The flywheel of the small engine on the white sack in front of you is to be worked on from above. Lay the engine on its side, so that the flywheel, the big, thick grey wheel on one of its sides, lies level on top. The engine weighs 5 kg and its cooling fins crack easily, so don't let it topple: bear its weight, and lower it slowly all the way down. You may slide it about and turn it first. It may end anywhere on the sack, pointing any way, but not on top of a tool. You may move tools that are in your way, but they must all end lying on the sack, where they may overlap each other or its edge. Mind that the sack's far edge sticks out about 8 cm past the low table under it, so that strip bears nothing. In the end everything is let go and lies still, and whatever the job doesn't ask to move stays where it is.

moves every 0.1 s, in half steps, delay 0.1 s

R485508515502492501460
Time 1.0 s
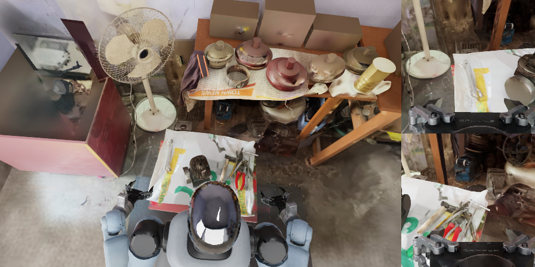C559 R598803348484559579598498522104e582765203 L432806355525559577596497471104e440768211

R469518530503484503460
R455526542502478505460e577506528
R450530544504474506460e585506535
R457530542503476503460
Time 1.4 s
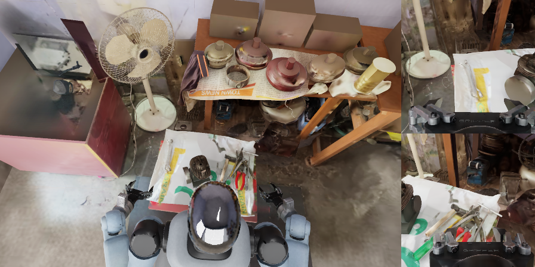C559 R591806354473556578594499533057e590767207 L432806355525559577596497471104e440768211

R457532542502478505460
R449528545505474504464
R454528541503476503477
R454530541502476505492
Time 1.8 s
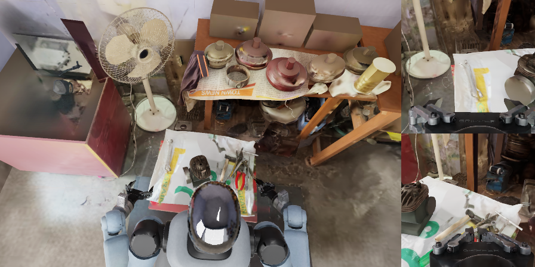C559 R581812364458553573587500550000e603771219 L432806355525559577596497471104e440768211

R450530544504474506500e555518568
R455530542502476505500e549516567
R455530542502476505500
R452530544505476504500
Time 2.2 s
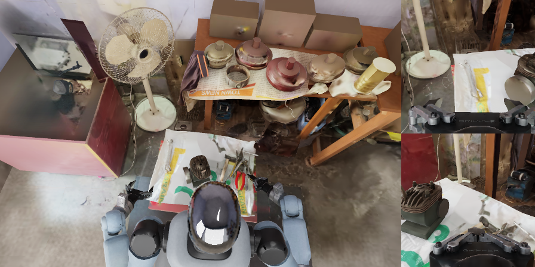C559 R571817373443549566577502564000e612776232 L432806355525559577596497471104e440768211

R455530542503476503500
R454530541502476505500
R455532543503476503500
R455534542503476503500
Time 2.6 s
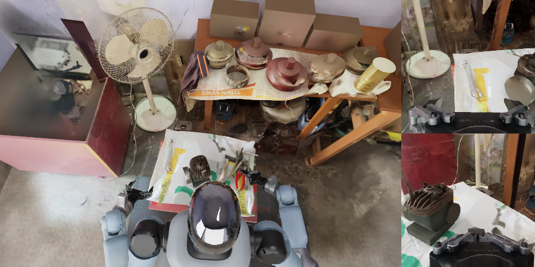C559 R562823381432545557565502576000e616781248 L432806355525559577596497471104e440768211

R454532541503476503500
R453534543503476503500
R451534542502476505500
R450536539502478505500
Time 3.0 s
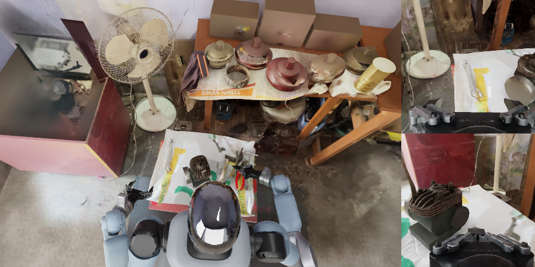C559 R552828389421542546551501586000e615785265 L432806355525559577596497471104e440768211

R449540536503480503500
R448540534501480503500
R448542528501482503500
R448544523501484503500
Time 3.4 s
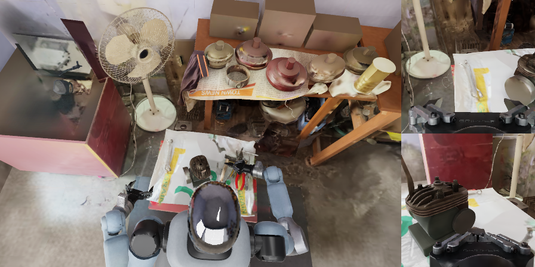C559 R542835396416539537540500592000e611789279 L432806355525559577596497471104e440768211

R452544516498484504500
R469530510499490502500
R479524508500494500500
R476524505500494500500
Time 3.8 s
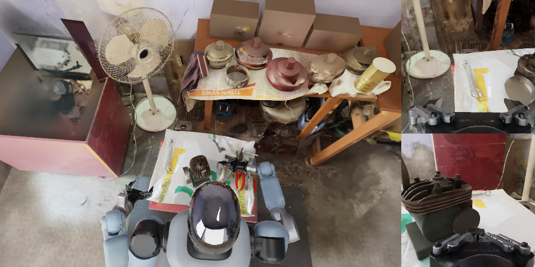C559 R534841399412538530532500595000e605791289 L432806355525559577596497471104e440768211

R472522503499492502500
R478520501499494502500
R484518502
R487514501500496500500
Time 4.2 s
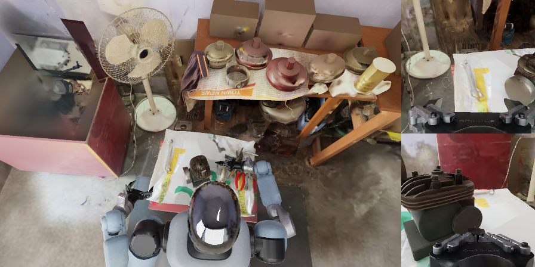C559 R529846400411537526528500596000e602791294 L432806355525559577596497471104e440768211

R488510501
R489508500
R487510499500496500500
R488510501
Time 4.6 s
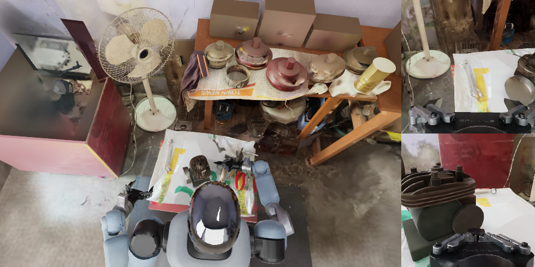C559 R527847401410537525527499596000e600791296 L432806355525559577596497471104e440768211

R491508500
R495504496
R499502497
hold
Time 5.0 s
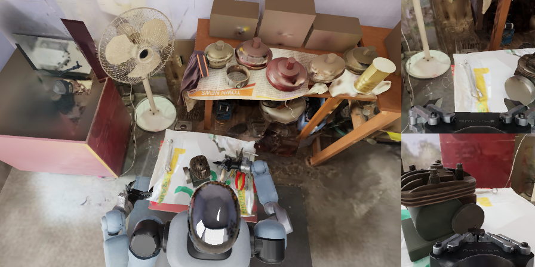C559 R526848401410536525526499596000e598792298 L432806355525559577596497471104e440768211

hold
R479510504
R458522510
R451522511
R462518516
R474512515500500500500
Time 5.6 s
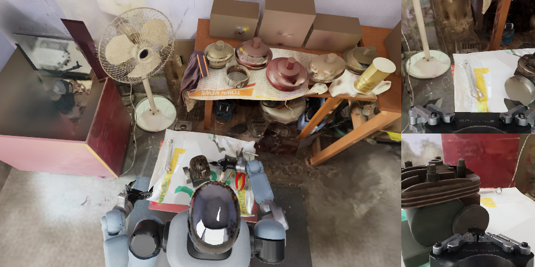C559 R519852402410536523525499597000e594792300 L432806355525559577596497471104e440768211

R476506514
R478502514500498500500
R472498514
R461494514502496501500
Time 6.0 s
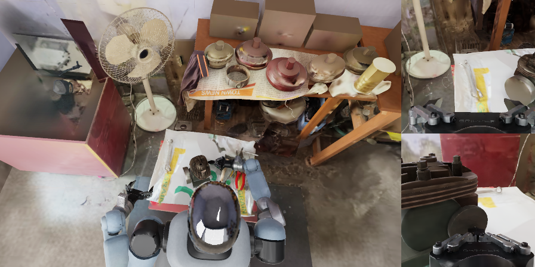C559 R515853405410537523524499597000e591792305 L432806355525559577596497471104e440768211

R451492511501494503500e486490531
R443494510501492503500e483488538
R442496507500490500500
R440498506499492502500
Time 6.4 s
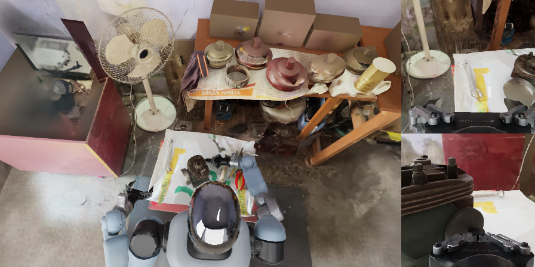C559 R508852408409537519520499598000e588790311 L432806355525559577596497471104e440768211

R438498501499492502500
R440500498499490502500
R439500495500490500500
R441500489500490500500
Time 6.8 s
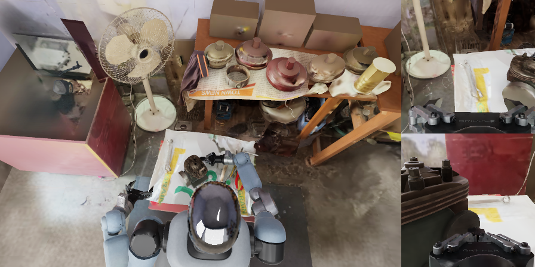C559 R498852409408537515516499599000e583788317 L432806355525559577596497471104e440768211

R443500486499490502500e482488525
R447500486499490502500e485488524
R454504486500492500500
R460502487500494500500
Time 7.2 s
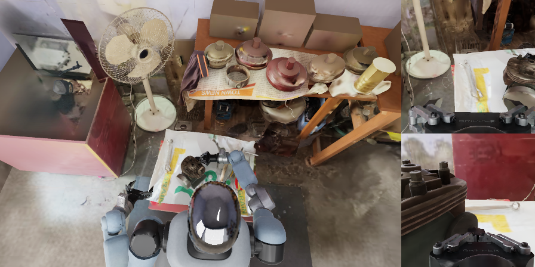C559 R490852408407536511511499599000e580787321 L432806355525559577596497471104e440768211

R463500486500494500500
R473500488
R481500489
R484502491e503494508
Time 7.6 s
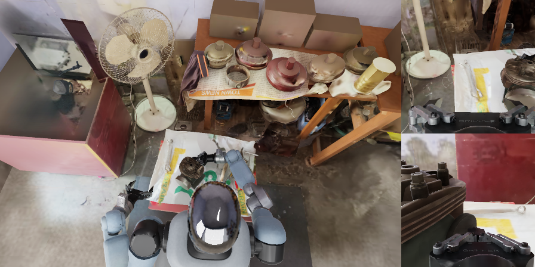C559 R487852408407537509509499600000e578786322 L432806355525559577596497471104e440768211

R486502492e503494508
R511500496
R531498505
R527498503
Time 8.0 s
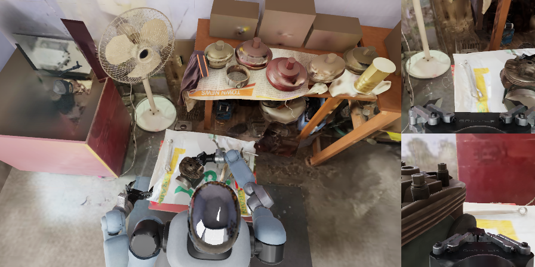C559 R487852407407536508508499600000e579785323 L432806355525559577596497471104e440768211

R527494508
R526490505
R529490508e522488510
R523492508e519486511
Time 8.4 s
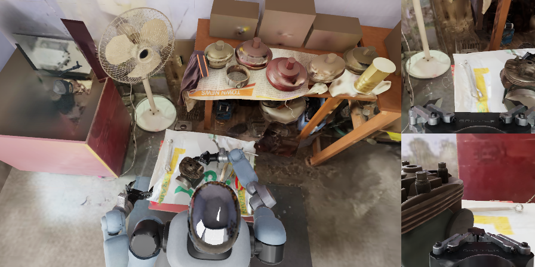C559 R493850408407536508508500600000e582784323 L432806355525559577596497471104e440768211

R518496504
R515498505
R515496505
R514494504
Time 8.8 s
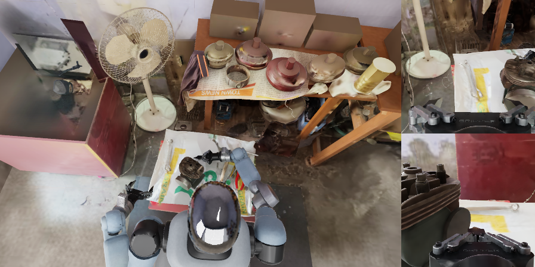C559 R495849409407536508508499600000e585783324 L432806355525559577596497471104e440768211

R514494504
R512494503
R507496503
R504498502e506492507
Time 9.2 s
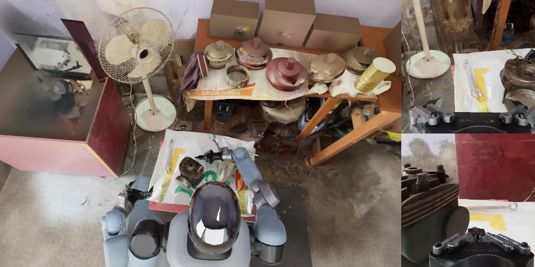C559 R498849409407537508508499600000e586782324 L432806355525559577596497471104e440768211

hold
hold
R502500505
R501498507
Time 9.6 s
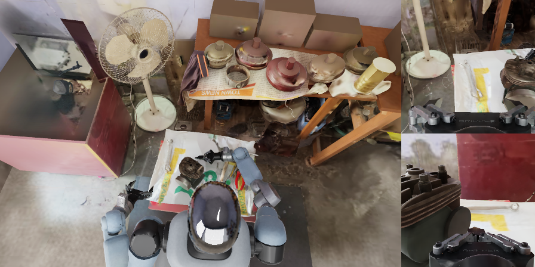C559 R497849409407536507507500600000e586782325 L432806355525559577596497471104e440768211

R502500505
hold
hold
hold
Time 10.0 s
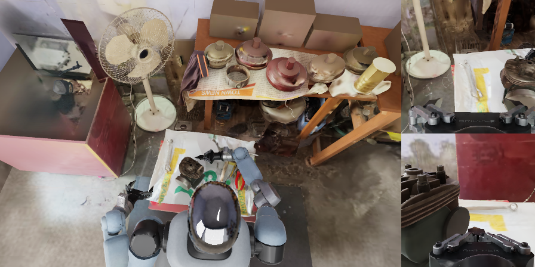C559 R498849410407536508508499600000e588782323 L432806355525559577596497471104e440768211

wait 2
R516484494497504501540 L516516494500504500500
R530468487495508502540 L531532490499510502500
R541454481495510502539 L545550483497514501500e469460482
R538444478494512504520 L550554481498514499500e458454481
R536442479496510505507 L550556476496514500500
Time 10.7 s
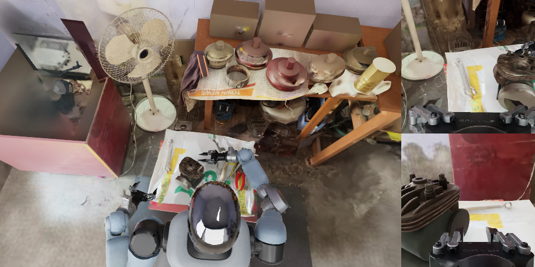C559 R506841407408536514516505599044e598783315 L440813353531559575593499463104e437764209

R534444473496510505500 L549556478496514500500
R534442473494512504500 L550554481497516501500
R533446471495512502500 L546552481497514501500e469484502
R522444464495512502500 L547552483498514499500e465486504
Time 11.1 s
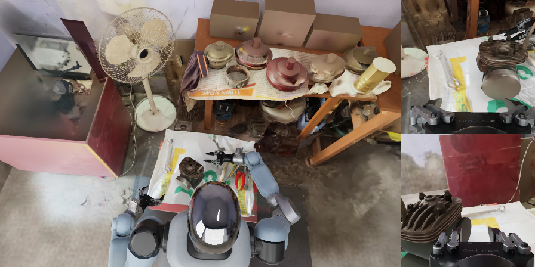C559 R513832404408535519524509597045e608783305 L448822350536560571589499455104e434761208

R517444453494512504500 L551556483498514499500
R513446451494510504500 L548556486497512501500
R505450445494510504500 L549552493499512502500
R495450441494512504500e522500425 L550554500500512500500
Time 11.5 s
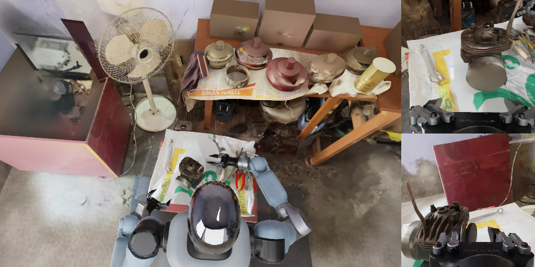C559 R518823396410535526533514593045e617782292 L458832347542561567585500447104e429761210

R493456438494510504500e517500427 L548552501498512499500
R488454438496510505500 L542552514500508500500
R488456438495510502500 L538548528
R485462439495508502500 L537546530498502499500
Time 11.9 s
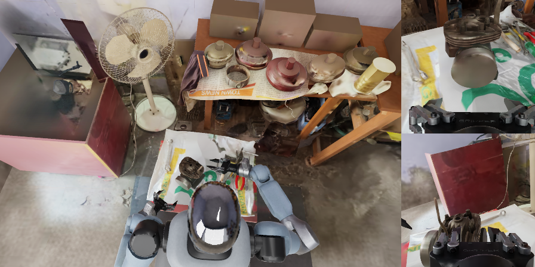C559 R517814383412535533542520589045e621781277 L468844350547561564581500441104e428767215

R488472462 L524528519e493526525
R492480468497504501500 L518520519e492520523
R495480472 L515522520
R494480469497504501500 L517522521
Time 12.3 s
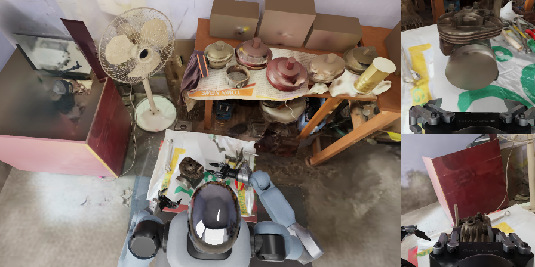C559 R516809377413535536544522587045e623780270 L472848353547561563581499441104e428772220

R495482476 L512518516
R494486478499502502500 L510514513
R496490483499502502500 L509512510
R498492486 L507510510
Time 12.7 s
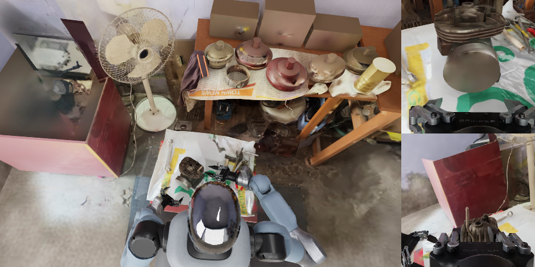C559 R515806373414534537546523586045e624778265 L474852357547561563580499441104e429776224

R499492488497502501500 L508510508
R499492488 L505510509
R497492488498502499500e514486493 L506510507
R498494490e514486498 L504508506
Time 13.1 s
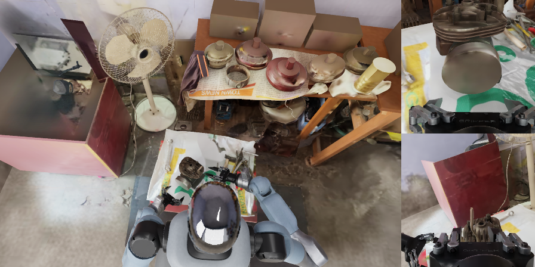C559 R515805371414534538547524585045e625778263 L475853358547561563580499441104e429778225

R497496492 L503504503
R497498497 Le491498505
Le490498502
hold
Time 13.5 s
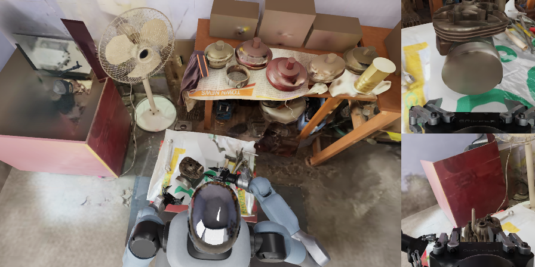C559 R515805370414535539548524584045e626777263 L475854359547561563581499441104e429778226

hold
hold
R475510511 L512516516
R456518520 L521526531500502500500
R454518521 L523526536
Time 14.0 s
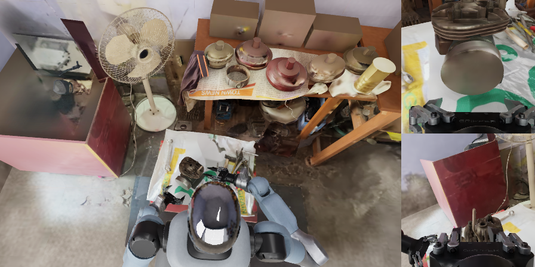C559 R510806372414535538548524585045e624779265 L478856361547562563580499440104e429780228

R475510513 L512516523
R479508513 L511512516
R478510514 L511514516
R476510514e494506519 L512514518
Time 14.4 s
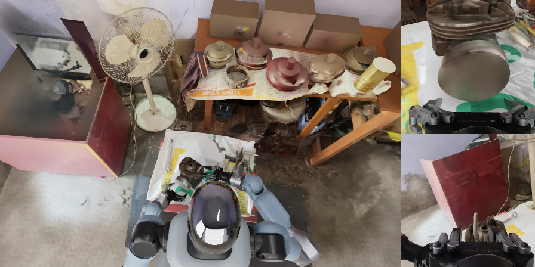C559 R505808374414535538548524585045e620782269 L480859366548561563580499440104e430784233

R483510510500502500500e499502517 L509512515
R485506509 L506508511e491506516
R489506506 L506506511e487504514
R490504509 L505508509
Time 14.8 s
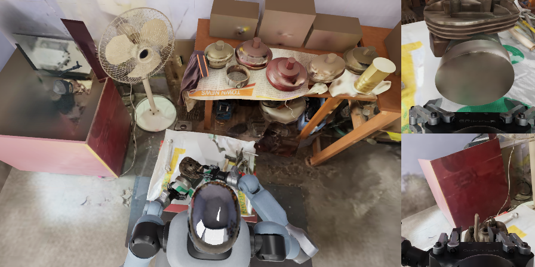C559 R501809376415535539548524584045e618784272 L482861368548561563580499440104e431786236

R490506507 L505506509
R490506507 L503506508
R490504507e504496515 L503504508
R496502505e508494512 L503504503
